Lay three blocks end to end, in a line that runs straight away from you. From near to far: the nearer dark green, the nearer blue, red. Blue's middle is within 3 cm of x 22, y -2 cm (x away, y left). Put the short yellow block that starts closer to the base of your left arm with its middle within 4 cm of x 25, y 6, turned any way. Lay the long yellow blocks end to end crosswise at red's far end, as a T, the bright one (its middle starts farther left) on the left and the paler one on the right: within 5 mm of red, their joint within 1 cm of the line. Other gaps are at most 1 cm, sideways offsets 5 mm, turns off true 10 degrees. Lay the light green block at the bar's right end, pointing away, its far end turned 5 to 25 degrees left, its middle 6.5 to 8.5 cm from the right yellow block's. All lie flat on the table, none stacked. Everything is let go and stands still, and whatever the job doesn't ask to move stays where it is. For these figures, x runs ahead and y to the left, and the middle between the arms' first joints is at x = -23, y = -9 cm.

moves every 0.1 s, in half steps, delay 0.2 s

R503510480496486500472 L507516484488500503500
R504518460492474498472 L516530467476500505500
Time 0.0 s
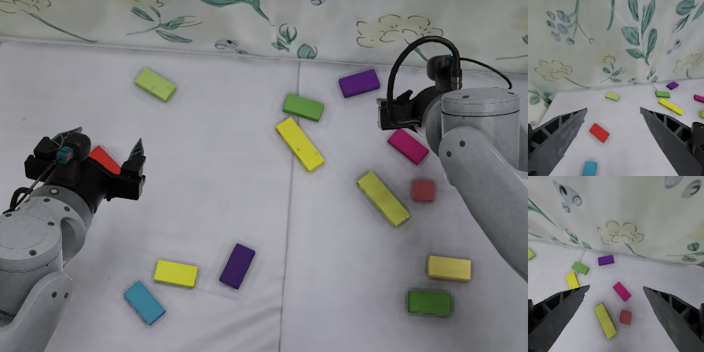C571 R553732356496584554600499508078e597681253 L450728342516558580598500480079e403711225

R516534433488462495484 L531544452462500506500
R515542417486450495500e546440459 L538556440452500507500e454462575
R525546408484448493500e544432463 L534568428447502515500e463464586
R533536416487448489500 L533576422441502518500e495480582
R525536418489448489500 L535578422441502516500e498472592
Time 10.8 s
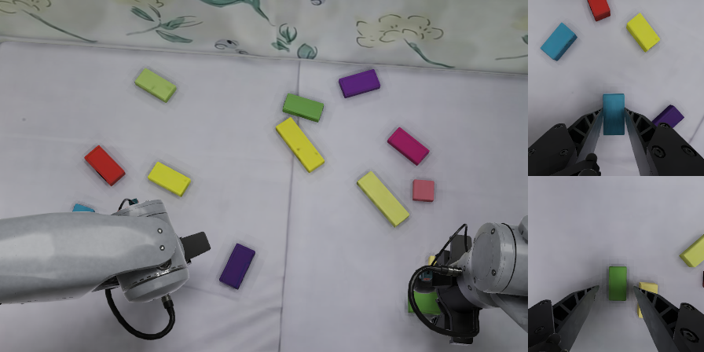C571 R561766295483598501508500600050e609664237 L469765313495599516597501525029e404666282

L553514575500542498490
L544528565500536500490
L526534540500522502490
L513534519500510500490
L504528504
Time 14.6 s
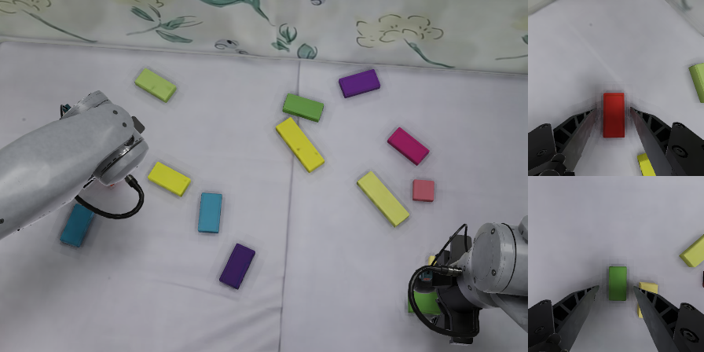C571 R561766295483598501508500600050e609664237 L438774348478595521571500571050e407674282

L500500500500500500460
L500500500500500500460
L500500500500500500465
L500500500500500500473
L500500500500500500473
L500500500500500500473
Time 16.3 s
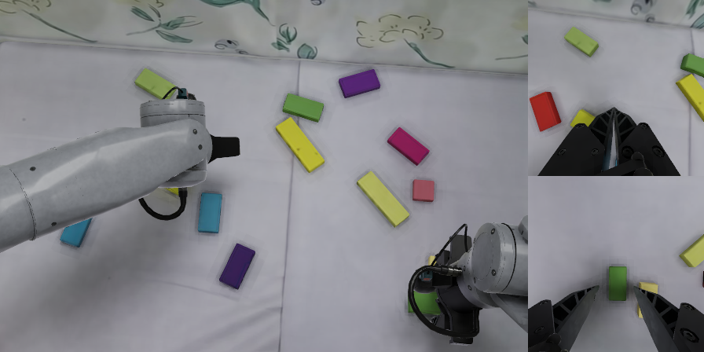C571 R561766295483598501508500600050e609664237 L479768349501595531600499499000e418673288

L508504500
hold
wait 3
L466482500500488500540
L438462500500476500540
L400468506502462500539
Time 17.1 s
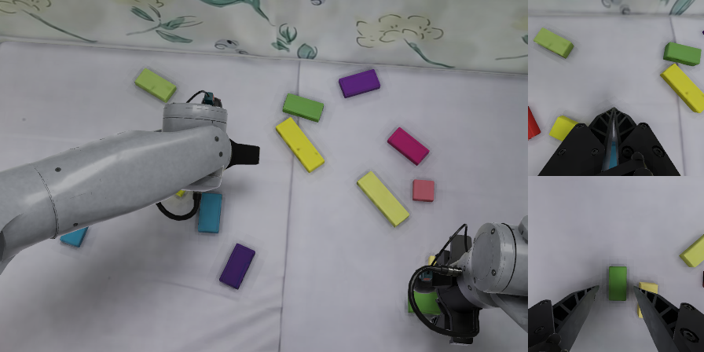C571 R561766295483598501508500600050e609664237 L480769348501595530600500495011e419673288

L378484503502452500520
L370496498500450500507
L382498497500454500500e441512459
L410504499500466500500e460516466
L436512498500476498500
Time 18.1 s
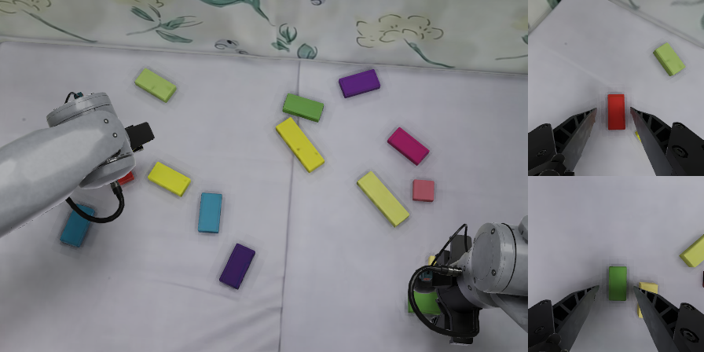C571 R561766295483598501508500600050e609664237 L443766348486595528590500544050e402673279

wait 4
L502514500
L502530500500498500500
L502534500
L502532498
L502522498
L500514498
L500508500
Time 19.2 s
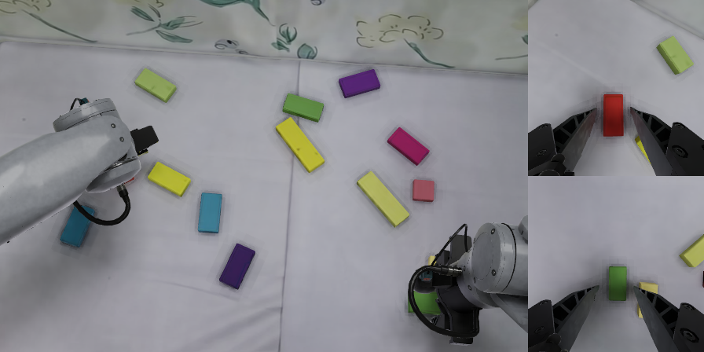C571 R561766295483598501508500600050e609664237 L443773349487595528589500545050e404676279

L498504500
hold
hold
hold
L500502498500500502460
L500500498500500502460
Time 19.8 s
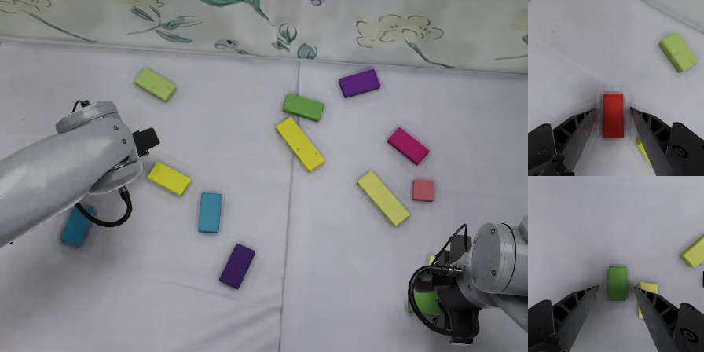C571 R561766295483598501508500600050e609664237 L443773349486595528589500545050e404676279

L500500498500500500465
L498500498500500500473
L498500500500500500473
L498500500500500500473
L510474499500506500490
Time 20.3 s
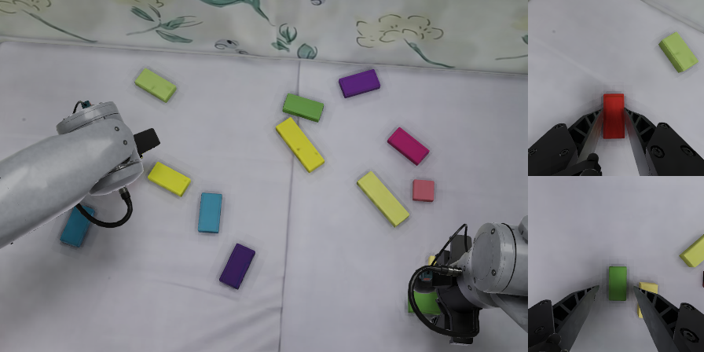C571 R561766295483598501508500600050e609664237 L444773348486595528590500544029e404675280

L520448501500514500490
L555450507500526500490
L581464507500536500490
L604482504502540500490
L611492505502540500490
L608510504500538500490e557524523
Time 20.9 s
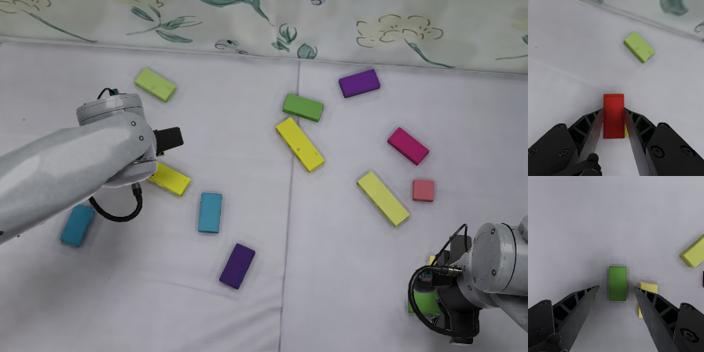C571 R561766295483598501508500600050e609664237 L458765349493595530598500522029e408674282

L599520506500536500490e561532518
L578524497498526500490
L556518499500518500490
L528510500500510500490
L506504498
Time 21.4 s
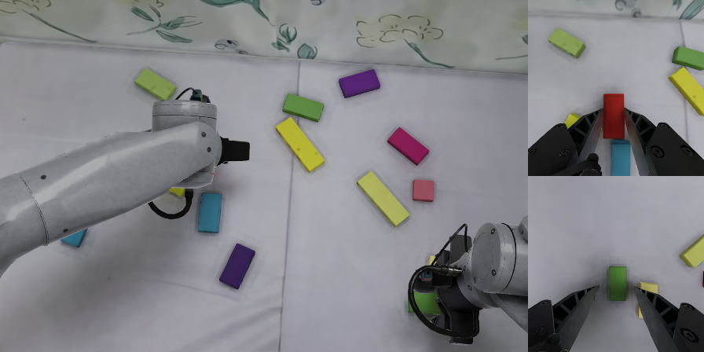C571 R561766295483598501508500600050e609664237 L481768350502595531600500494029e419678287

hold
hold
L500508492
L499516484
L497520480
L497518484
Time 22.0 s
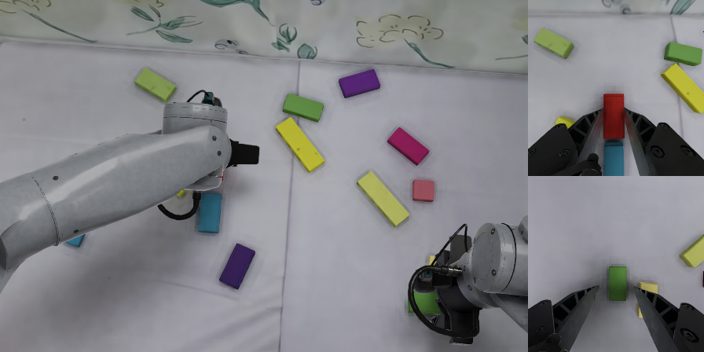C571 R561766295483598501508500600050e609664237 L482770348502595531600500492029e421678287

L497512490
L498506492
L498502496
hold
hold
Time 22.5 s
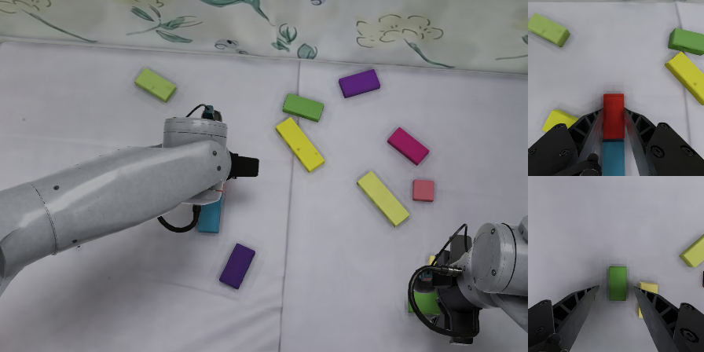C571 R561766295483598501508500600050e609664237 L482773346502595531600500492029e420680286

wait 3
L500500500500498500523
L500498500500498500523
L510472503500492498518
L518446507500482496500
L551450523502466492500
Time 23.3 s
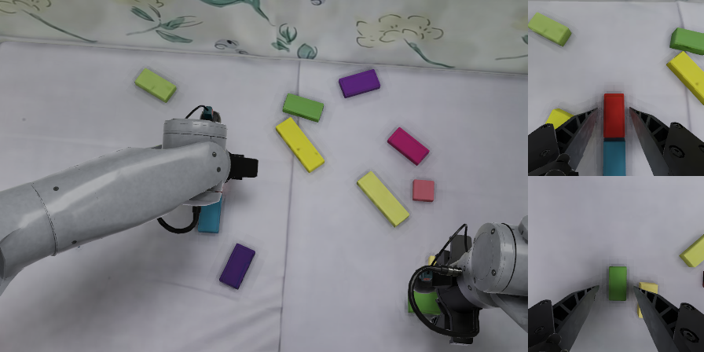C571 R561766295483598501508500600050e609664237 L481772345501595530600501495049e422680287

L578470529503456490500
L598488528503454488500
L602498528501452490500
L598500526501454490500
L594498524503456490500e624514489
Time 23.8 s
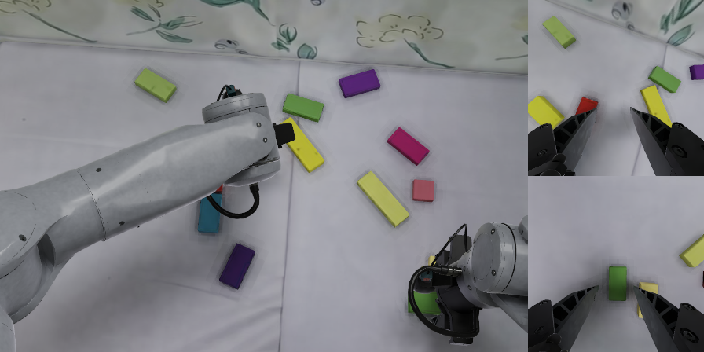C571 R561766295483598501508500600050e609664237 L498765353495595532594493535049e437681289

L569504518502466494500
L555512507500478494500
L528508504500488496500
L512502499
L504500500
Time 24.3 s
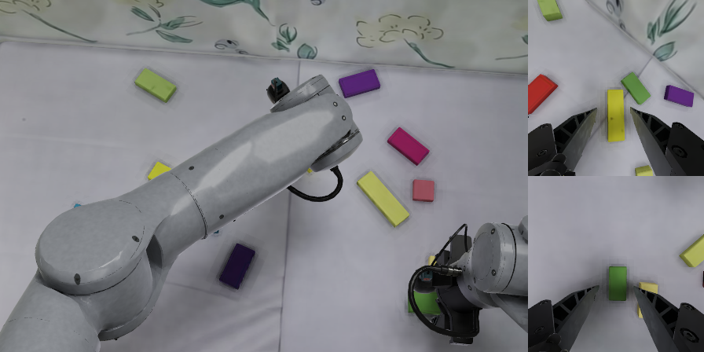C571 R561766295483598501508500600050e609664237 L513766357491594532581488557049e460683287

L506500500
L506498500
L504498498
hold
hold
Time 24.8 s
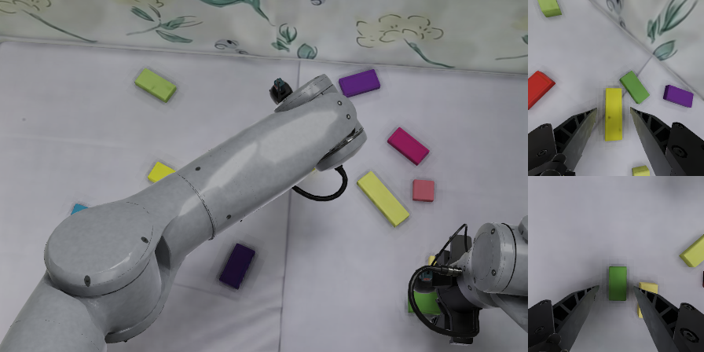C571 R561766295483598501508500600050e609664237 L513766357492594532581487558049e462683286

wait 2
L502514500500500500493
L502530500500502500493
L504532496
L502528496
L504518500
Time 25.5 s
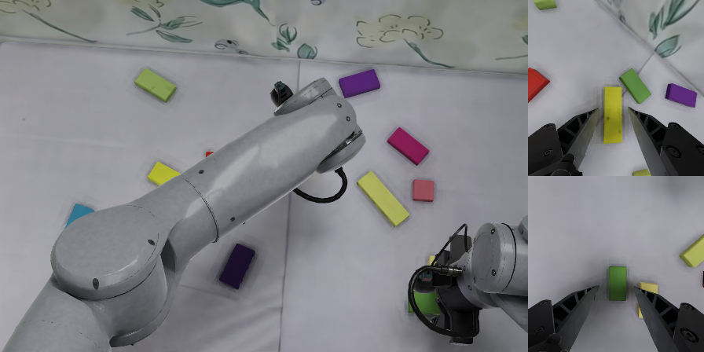C571 R561766295483598501508500600050e609664237 L514771357492594532581487558043e464684285

L502514498
L502506500
hold
hold
hold
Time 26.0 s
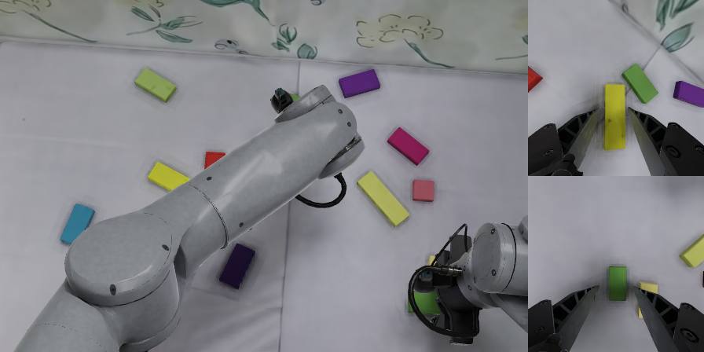C571 R561766295483598501508500600050e609664237 L514773357492594532581487558043e466685284

hold
L502500500500500500460
L502500500500500500460
L502500500500500500472
L502500500500500500472
L502500498500500500472
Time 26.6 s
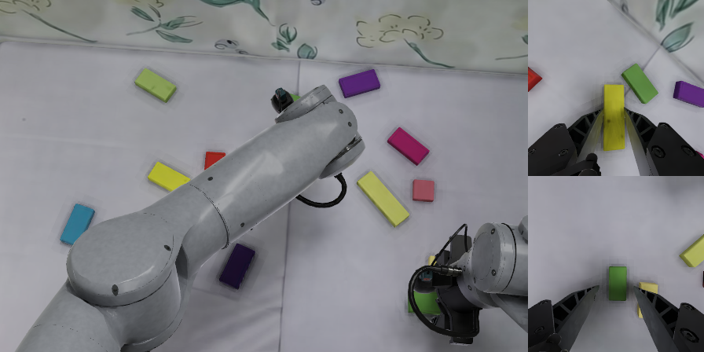C571 R561766295483598501508500600050e609664237 L514773357492594532581487558029e466685284

L500474498500498500490
L498448500500496500490
L461448510502474500490
L427462512502452500490
L402484510498446500490
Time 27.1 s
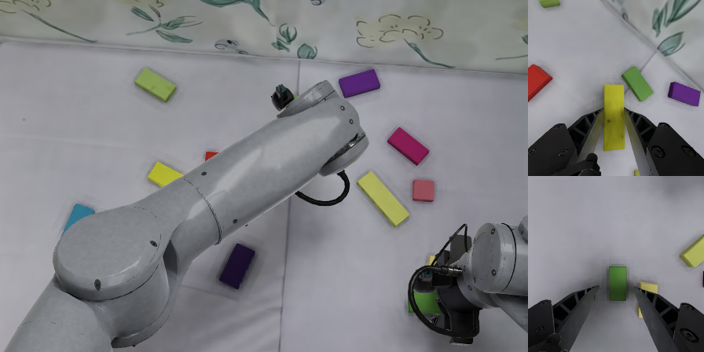C571 R561766295483598501508500600050e609664237 L511766357489594532576487564029e461684286

L398492510498446500490
L394496510498446502490
L396498508498446500490
L402510508498450500490
L406524508498452500490
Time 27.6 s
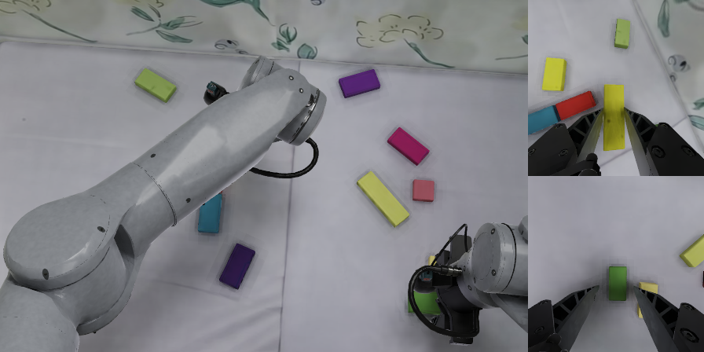C571 R561766295483598501508500600050e609664237 L486764359475594521535489593029e451684288

L430526502498462500490
L448518503500474500490
L476508501500488500490
L492502498
hold
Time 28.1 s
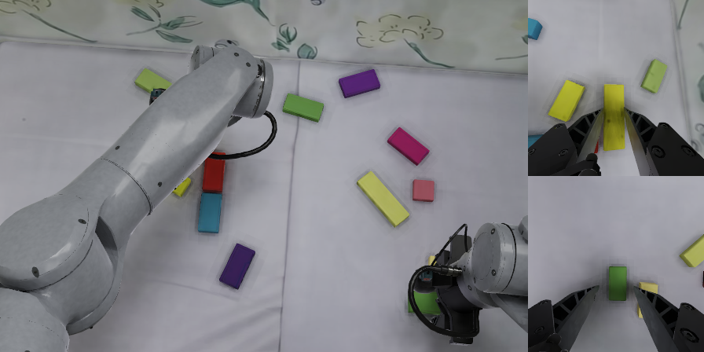C571 R561766295483598501508500600050e609664237 L469769360469594513508489599029e448684288

hold
hold
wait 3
L500508496
L500516492
L498518492
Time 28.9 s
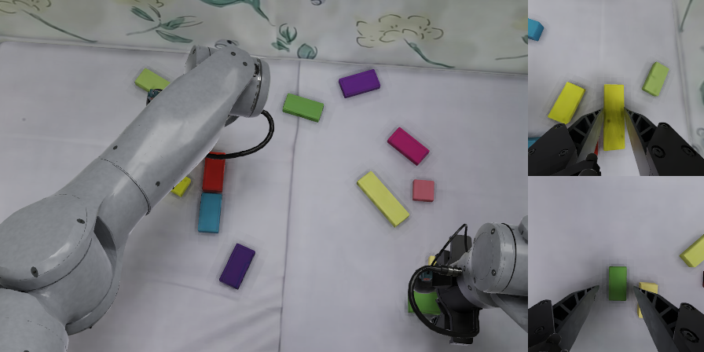C571 R561766295483598501508500600050e609664237 L469769360469594512508490599029e448685288

L498516494500498498490
L500510496
L500506498
hold
hold
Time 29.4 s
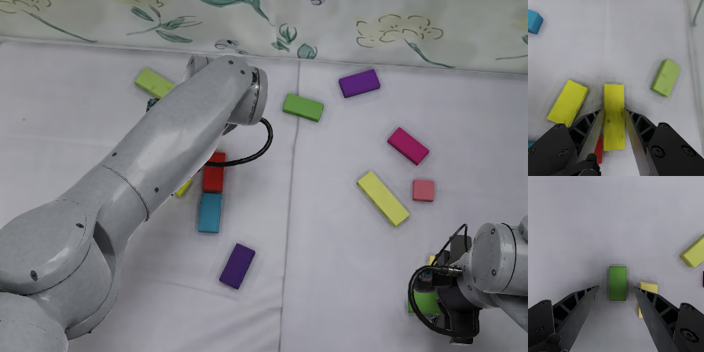C571 R561766295483598501508500600050e609664237 L469773358470595512507490599029e448686287

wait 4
R494500500 L500498500500500500522
R488500501 L500498500500500500522
R486500501 L498472502500510502517
R486500501 L496446504498520504500
R492500500 L491454519500538506500
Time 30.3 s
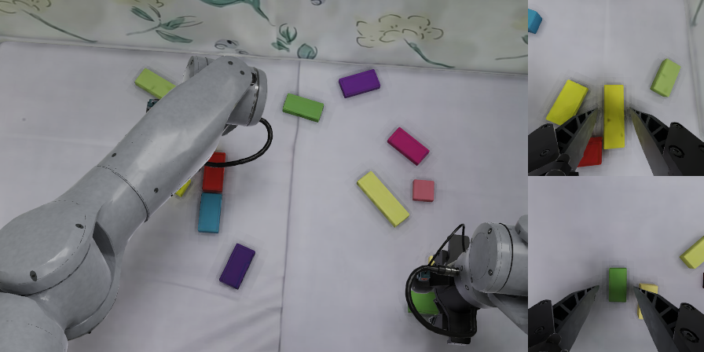C571 R559766295483599501508500600050e609664238 L469771357470595512509491599049e445686288

R494500500 L487476525502552508500
L481494523503556510500
L479496525501556510500
L479496525502556508500e458482503
L482496527504556508500e456482501
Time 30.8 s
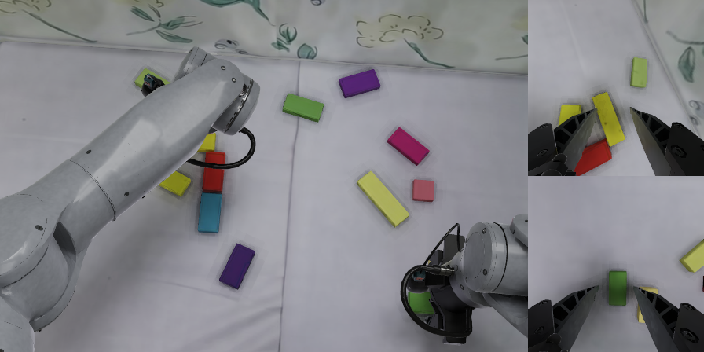C571 R558766295483599501508500600050e609665238 L467766362473593525552493585049e435683288

L477496525505556510500
L479496525505556510500
L479496525505556510500
L479498523504554508500
L479498523506554506500
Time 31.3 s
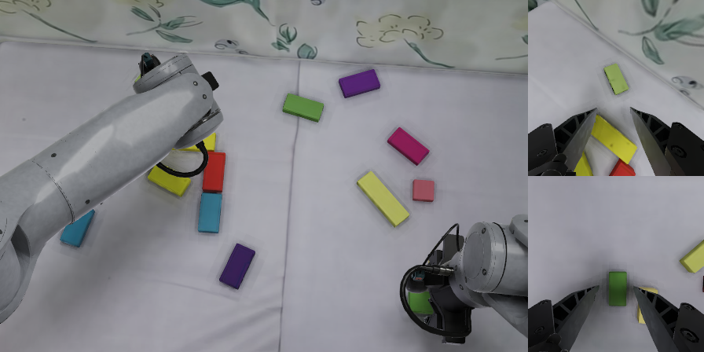C571 R558766295483599501508500600050e609665238 L464765369485590540588495546049e425680288

L477498523506556506500
L477498523506556508500
L475496524508554506500e469490492
L475498524508554504500e473492492
L475502522508552504500
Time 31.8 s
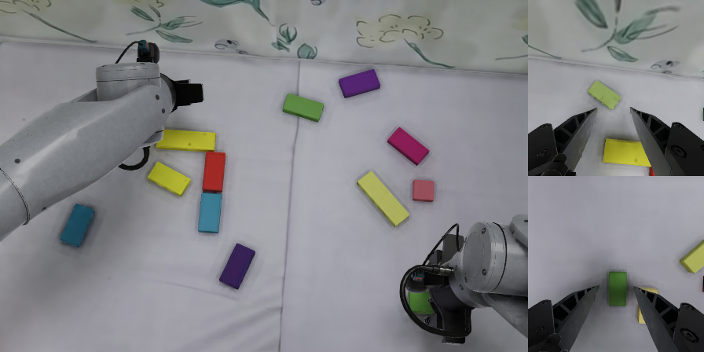C571 R558766295483599501508500600050e609665238 L461765376506587549600497494049e416676287

L475502522506550504500
L475498522506546504500
L479502519506534504500
L489506515504524502500
L494506508502512502500
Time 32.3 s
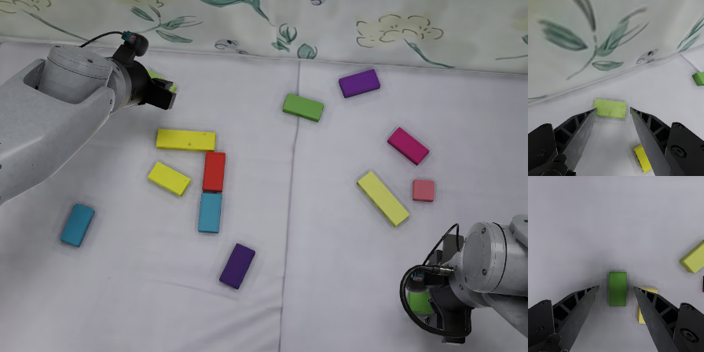C571 R558766295483599501508500600050e609665238 L457766381528584546587499450049e414673287

L494500504
hold
hold
hold
hold
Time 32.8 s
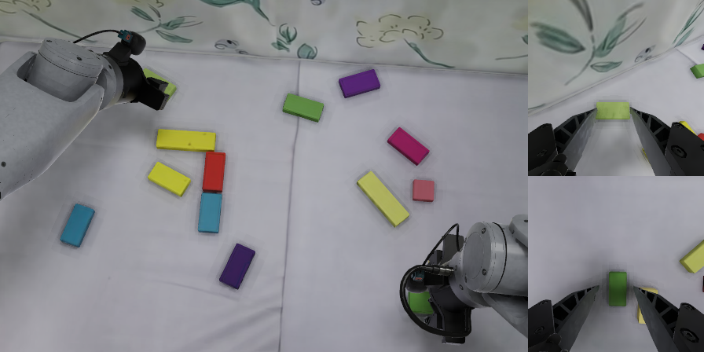C571 R558766295483599501508500600050e608665239 L457766381529584546585499448049e416673287

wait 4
R502516502
R504532502
R506534500
R506530498
R504520498
R502514496
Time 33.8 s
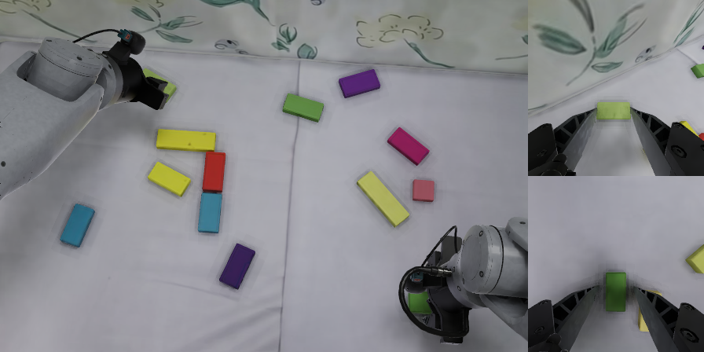C571 R559771296483598502508500600050e608666240 L456766381529584546585500447049e416673287

R502508498
R502504498
hold
hold
hold
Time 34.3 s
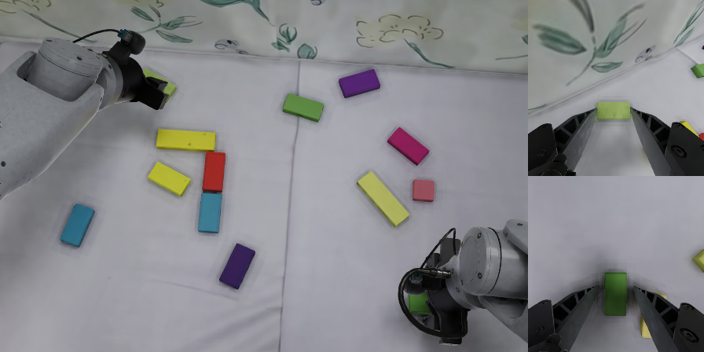C571 R559773295483598502508500600050e607667241 L456766381529584546585500447049e416673287

R502502500500498498460
R502502500500500498460
R502500500500500500465
R502500500500500500472
R502500500500500500472
R502500502500500500472
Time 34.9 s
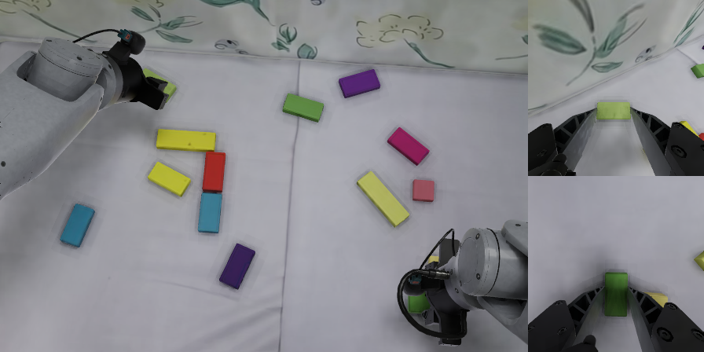C571 R559773295483599501508500600029e607667241 L456766381529584546585500447049e416673287

R500474502500504500490
R500448502500506500490
R461446514502528500490
R425458525502550500490
R395478522500552502490
R387496521500552500490
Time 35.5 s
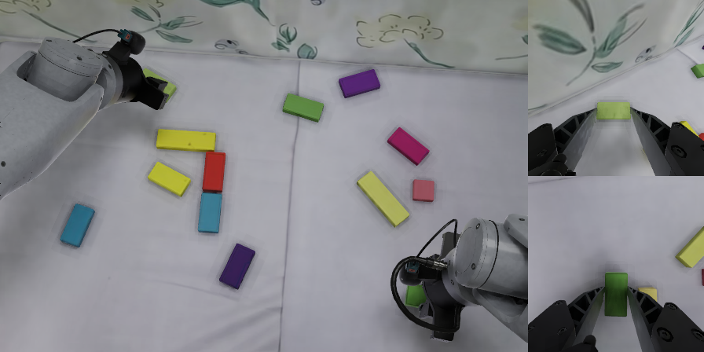C571 R552764297484599505530500595029e607667242 L456766381529584546585500447049e416673287

R381502517500550502490
R379500519500552500490
R377498527500560496490e429540588
R363498526498568496490e410550596
R353500525496576496490e390554601
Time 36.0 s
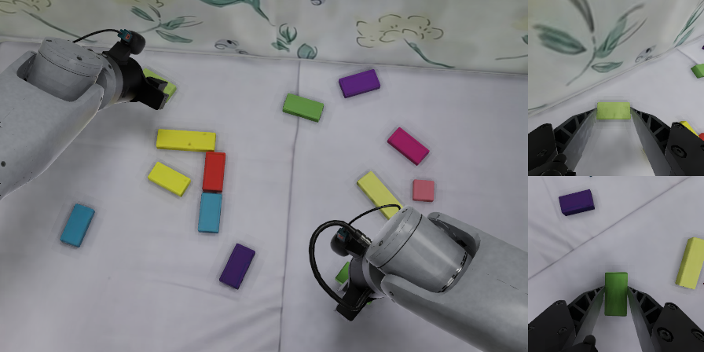C571 R528764303486598512567501575029e597675255 L456766381529584546585500447049e416673287

R347502519494580494490e370558600
R345502513494578494490e355558593
R346500509494570496490e350550577
R362512512498550502490
R389528519500546502490
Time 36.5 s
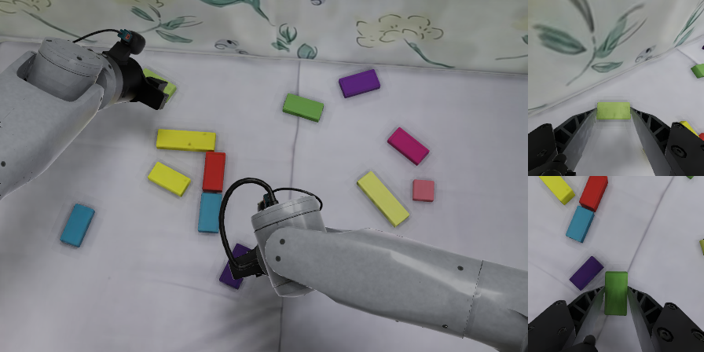C571 R497764309497599516598499521029e574684271 L456766381529584546585500447049e416673287

R416528509498534502490
R436518504498524502490e429500518
R468508504500512500490e463488514
R490498509
R498496506
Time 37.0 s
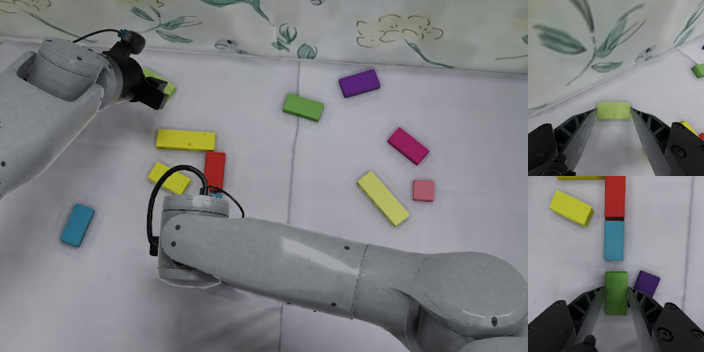C571 R479770312501599516600500493029e553690277 L456766381529584546585500447049e416673287

R500498506
R500498506
R500498504
hold
hold
hold
R500498504
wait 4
R500510506
R503522510
R502520508
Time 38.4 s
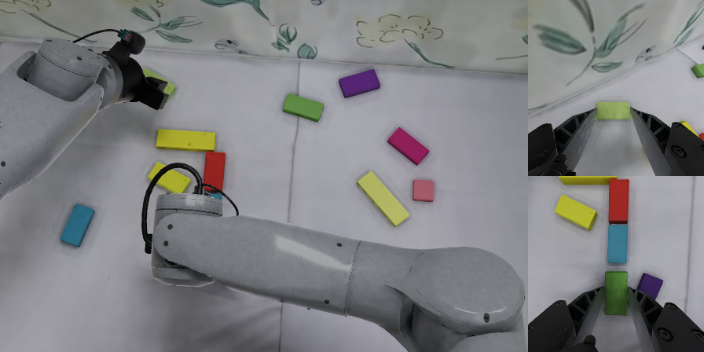C571 R479770314501599517600500493029e551689278 L456766381529584546585500447049e416673287

R502516502e494490506
R500508500e496488508
hold
hold
hold
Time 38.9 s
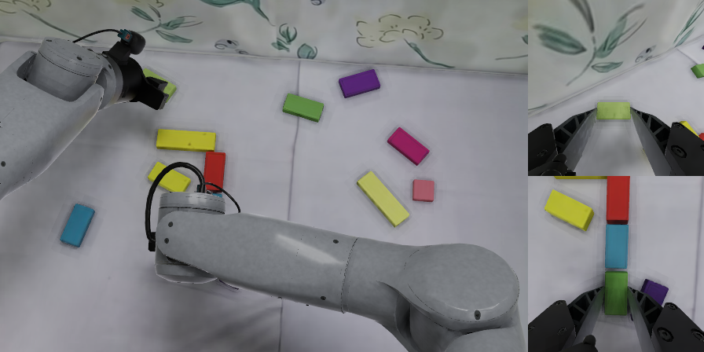C571 R480773315502599517600500493029e550689279 L456766381529584546585500447049e416673287

hold
R498500498500500500522
R500498498500500500522
R510472503502494500517
R520446507502488500500
R559450522504478502500e569448510
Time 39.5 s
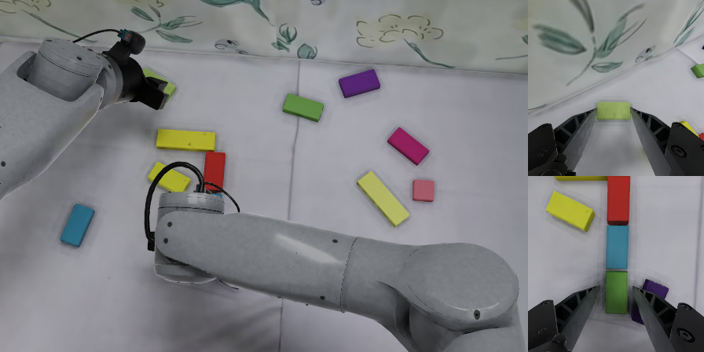C571 R480769314501599517600500496049e555685279 L456766381529584546585500447049e416673287

R594466532508468502500e596442500
R629486540510468497500
R633494540508470500500
R637500540506470500500
R637498540506470500500
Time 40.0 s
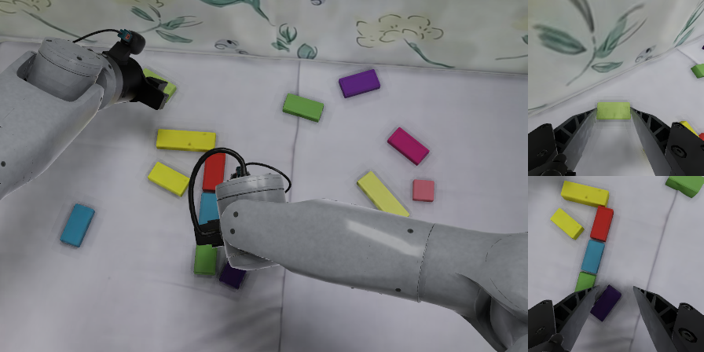C571 R504764322492597522596501527049e574675275 L456766381529584546585500447049e416673287

R637498538506470500500
R636500536506470500500
R630504534506474500500
R622508533504476500500
R594512524502482500500
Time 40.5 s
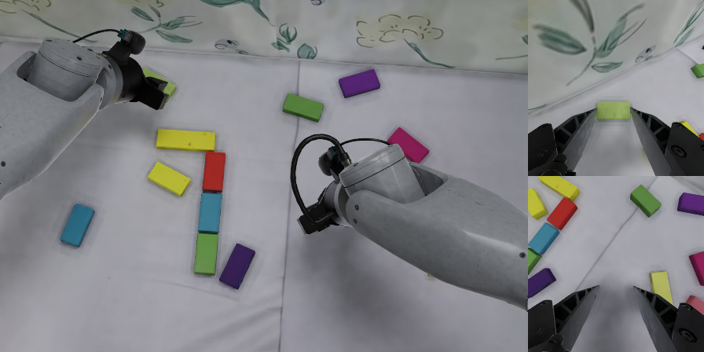C571 R534764331483596524583501556049e591668266 L456766381529584546585500447049e416673287

R571512520502490500500
R535506510
R516502505
hold
hold
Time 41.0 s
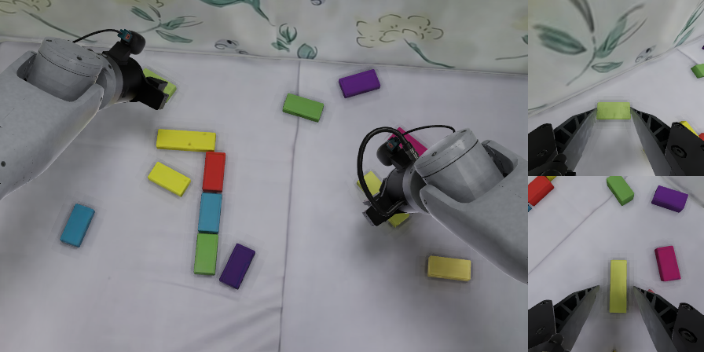C571 R545766334481595523579501561049e595665263 L456766381529584546585500447049e416673287

hold
R502516500
R504530500
R504536494
R504530494
R502522496
R500516498
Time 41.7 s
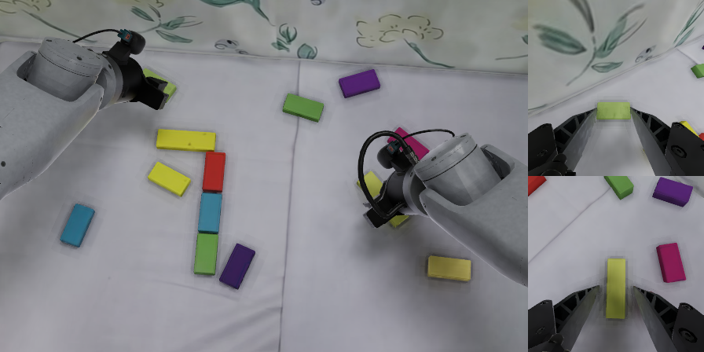C571 R546772335481595524579500561049e594667264 L456766381529584546585500447049e416673287

R500508498
R500504496
hold
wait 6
R500500500502500500460
R500500500502500500460
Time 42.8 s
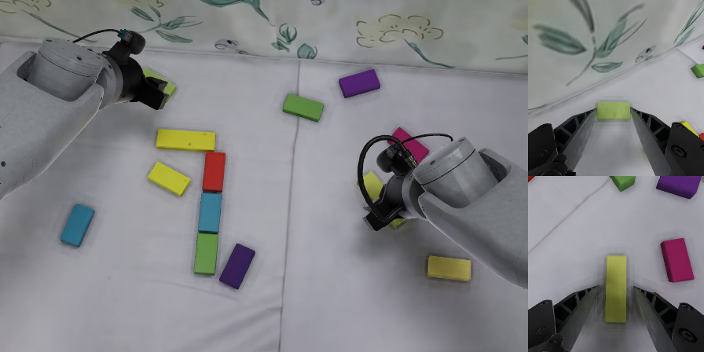C571 R546773335481595524579500561049e593668264 L456766381529584546585500447049e416673287

R500500500500500500466
R500500500500500500474
R500500500500500500474
R500500500500500500474
R490474505500492500490
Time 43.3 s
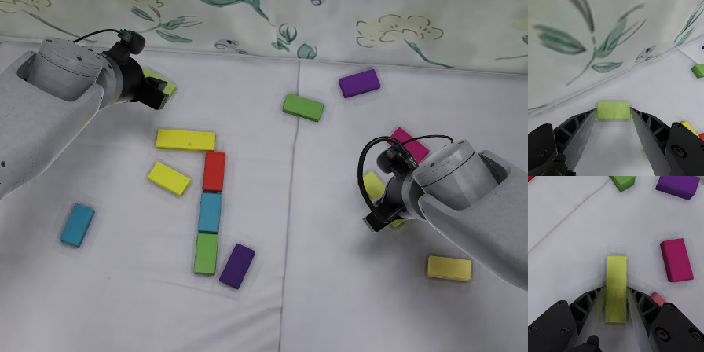C571 R546773335481595524579500561027e592667265 L456766381529584546585500447049e416673287

R479448509500484498490
R444446533504468498490
R413458547506456498490
R389476553508452496490
R381488557508450496490
R377496555506450498490
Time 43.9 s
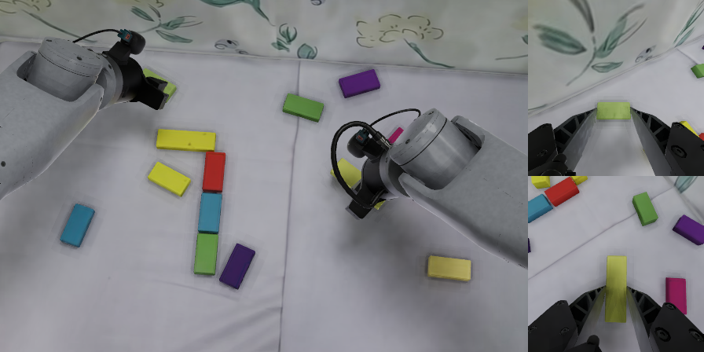C571 R531764341477595520557496582027e583663273 L456766381529584546585500447049e416673287

R379496557508450498490
R385508553508454498490
R391520549506458498490
R416524533504468498490
R435520524504476498490
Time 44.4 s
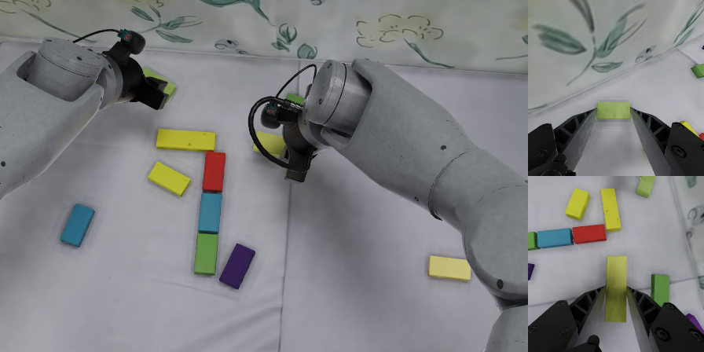C571 R501766355470595513515491598027e556666286 L456766381529584546585500447049e416673287

R467512512502488498490
R484504503
hold
hold
hold
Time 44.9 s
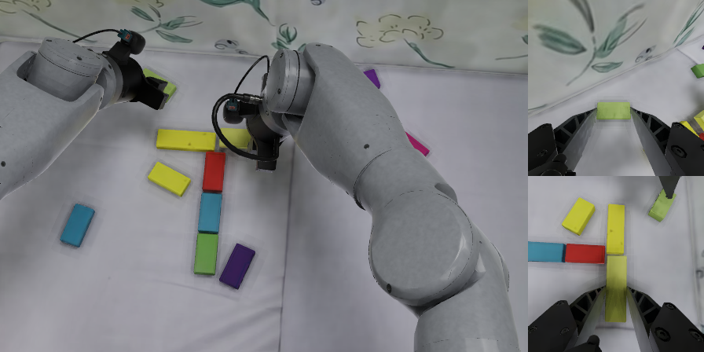C571 R495768357470595512507489599027e541672286 L456766381529584546585500447049e416673287

R498510498
R496520496
R494522494
R496516496
R496508498
R498502498
